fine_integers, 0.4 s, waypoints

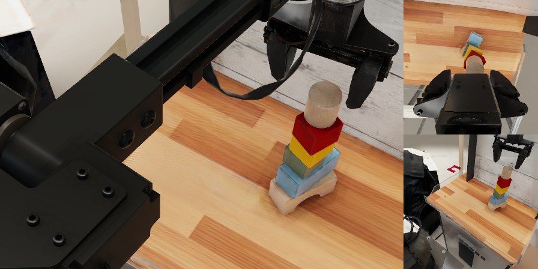R 320 -46 200, -1 -3 -100, 8 -100 3, 56. Camera -11 -130 610, 47 28 -83, 51 -86 0
31999,-4625,20014,31134,1221,-157,5600

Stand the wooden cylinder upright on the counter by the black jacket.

32277,-5231,18396,31229,1209,39,5600
